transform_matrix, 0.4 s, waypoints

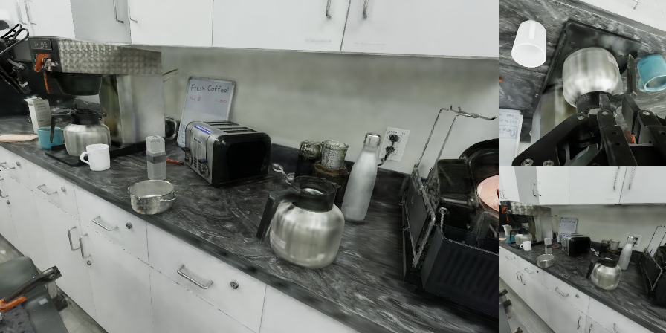R 286 551 281, 44 36 -83, -53 84 8, 18. Camera 128 -471 379, 74 58 -35, 64 -76 9
matrix: -0.726 -0.532 0.436 0.286 -0.404 0.843 0.356 0.551 -0.557 0.082 -0.827 0.281; gripper: 0.018

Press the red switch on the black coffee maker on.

matrix: -0.690 -0.494 0.530 0.281 -0.294 0.859 0.418 0.632 -0.662 0.133 -0.738 0.379; gripper: 0.000
